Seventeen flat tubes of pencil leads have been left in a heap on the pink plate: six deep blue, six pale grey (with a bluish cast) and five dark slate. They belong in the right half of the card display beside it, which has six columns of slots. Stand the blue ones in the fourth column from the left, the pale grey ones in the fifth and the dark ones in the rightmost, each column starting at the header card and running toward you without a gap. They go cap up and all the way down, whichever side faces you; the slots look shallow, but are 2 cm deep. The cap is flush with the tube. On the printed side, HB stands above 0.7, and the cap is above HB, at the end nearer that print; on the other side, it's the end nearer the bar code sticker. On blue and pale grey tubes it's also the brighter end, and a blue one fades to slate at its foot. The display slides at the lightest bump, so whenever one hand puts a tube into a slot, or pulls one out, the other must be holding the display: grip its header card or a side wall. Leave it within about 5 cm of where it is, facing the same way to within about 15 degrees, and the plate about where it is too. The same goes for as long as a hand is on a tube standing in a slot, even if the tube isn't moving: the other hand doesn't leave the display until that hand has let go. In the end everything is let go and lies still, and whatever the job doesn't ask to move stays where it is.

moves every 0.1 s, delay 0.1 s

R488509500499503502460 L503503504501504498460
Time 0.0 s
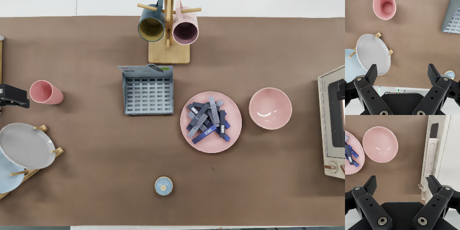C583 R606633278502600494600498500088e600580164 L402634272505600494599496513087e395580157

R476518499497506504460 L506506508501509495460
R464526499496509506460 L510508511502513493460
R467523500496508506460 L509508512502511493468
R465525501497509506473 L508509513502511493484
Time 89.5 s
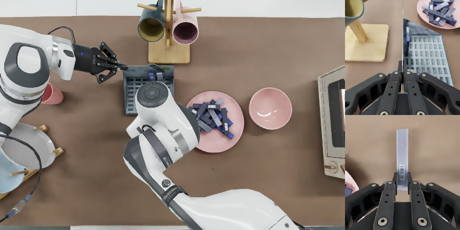C583 R487705257502597476400503507019e559602184 L459681313577564502502500400003e395601199

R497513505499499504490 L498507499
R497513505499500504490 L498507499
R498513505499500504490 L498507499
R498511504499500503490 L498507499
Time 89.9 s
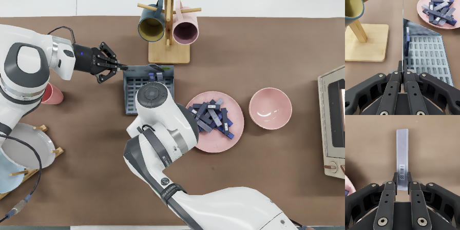C583 R487708257502597476400503507019e558603185 L459681313577564502502500400003e395601199

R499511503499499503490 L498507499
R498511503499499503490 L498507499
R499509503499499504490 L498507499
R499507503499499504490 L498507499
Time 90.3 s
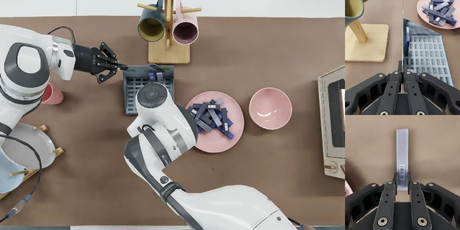C583 R487710258502597476400503507019e558604185 L459681313577564502502500400003e395601199

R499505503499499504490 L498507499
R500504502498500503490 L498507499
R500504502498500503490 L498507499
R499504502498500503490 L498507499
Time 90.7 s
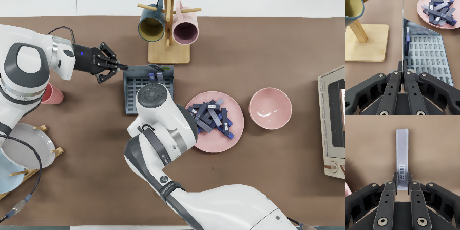C583 R487710258501597476400503506019e558604186 L459681313577564502502500400003e395601199

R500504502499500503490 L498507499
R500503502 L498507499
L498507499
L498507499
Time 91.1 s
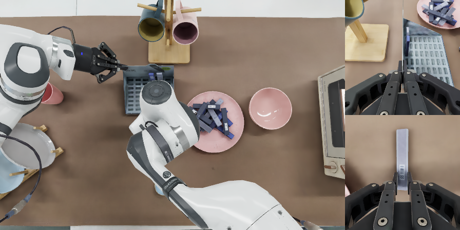C583 R487711259499597475400501507019e559604187 L459681313577564502502500400003e395601199

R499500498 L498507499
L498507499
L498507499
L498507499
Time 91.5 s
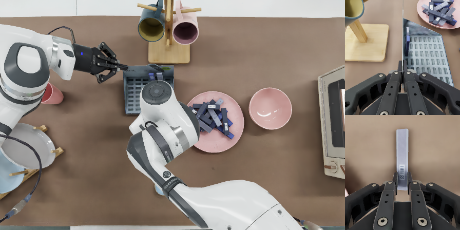C583 R487712258499597475400500506019e559605187 L459681313577564502502500400003e395601199

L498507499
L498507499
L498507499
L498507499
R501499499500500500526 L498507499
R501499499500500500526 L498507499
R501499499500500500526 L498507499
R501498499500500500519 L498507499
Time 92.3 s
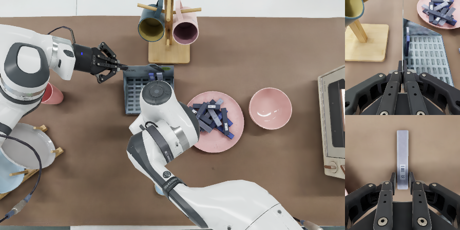C583 R487712258499597475400500506032e559604187 L459681313577564502502500400003e395601199

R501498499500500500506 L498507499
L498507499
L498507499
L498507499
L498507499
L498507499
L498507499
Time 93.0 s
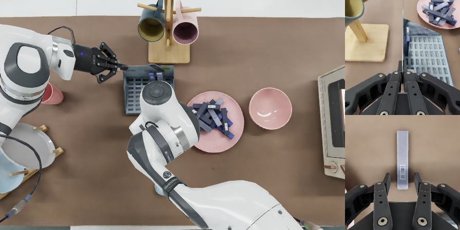C583 R487711258498597475400500506045e559604187 L459681313577564502502500400003e395601199

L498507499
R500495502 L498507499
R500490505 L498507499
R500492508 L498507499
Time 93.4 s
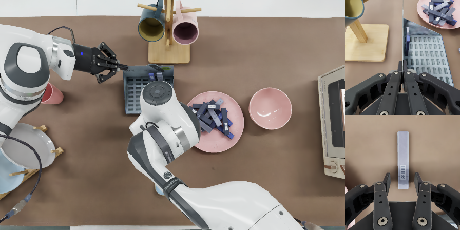C583 R487711258498597475400500507045e559604187 L459681313577564502502500400003e395601199

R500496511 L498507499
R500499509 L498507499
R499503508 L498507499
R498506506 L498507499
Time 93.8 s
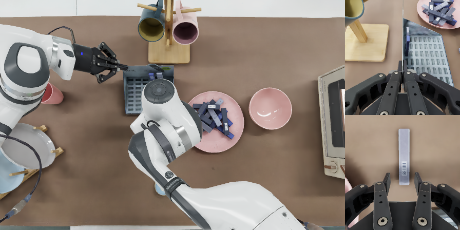C583 R488709260498597476400499507045e559603186 L459681313577564502502500400003e395601199

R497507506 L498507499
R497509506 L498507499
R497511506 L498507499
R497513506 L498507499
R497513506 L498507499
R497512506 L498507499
